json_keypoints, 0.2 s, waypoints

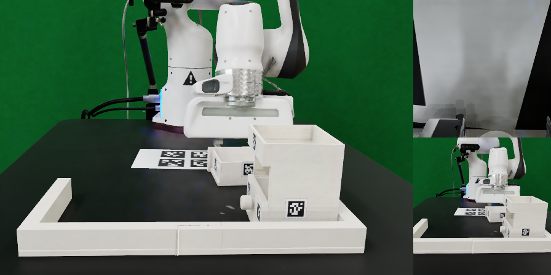R 340 69 21, 23 -1 -97, -4 100 -2, 39. Camera 1107 -76 242, -97 11 -23, 10 99 3
{"arm": {"points": [312.6, 70.4, 137.6, 341.6, 39.7, 21.4, 339.1, 98.9, 20.3]}}

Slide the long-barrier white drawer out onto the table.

{"arm": {"points": [303.3, 63.6, 178.3, 333.8, 33.8, 62.2, 328.8, 93.1, 61.0]}}
